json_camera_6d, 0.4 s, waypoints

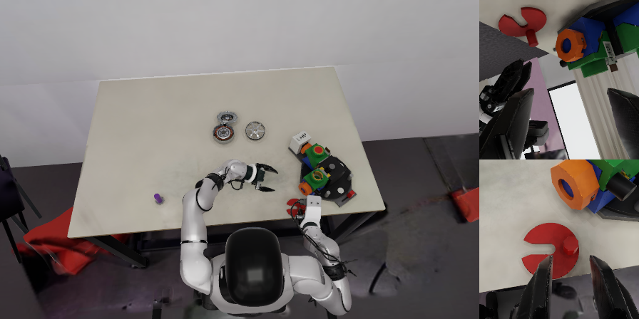R 240 186 1034, 6 -38 92, 100 8 -3, 32. L 122 77 1015, 84 29 46, 22 -96 20, 59. Camera 1049, 0 -50 -87
{"right": {"position": [0.240, 0.186, 1.034], "rotation": [0.061, -0.921, -0.384, 0.996, 0.079, -0.031], "gripper": 0.032}, "left": {"position": [0.122, 0.077, 1.015], "rotation": [-0.493, 0.068, 0.867, 0.217, -0.956, 0.198], "gripper": 0.059}}

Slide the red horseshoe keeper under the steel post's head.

{"right": {"position": [0.242, 0.188, 1.059], "rotation": [0.062, -0.921, -0.385, 0.996, 0.083, -0.039], "gripper": 0.032}, "left": {"position": [0.122, 0.077, 1.015], "rotation": [-0.494, 0.067, 0.867, 0.216, -0.956, 0.197], "gripper": 0.060}}
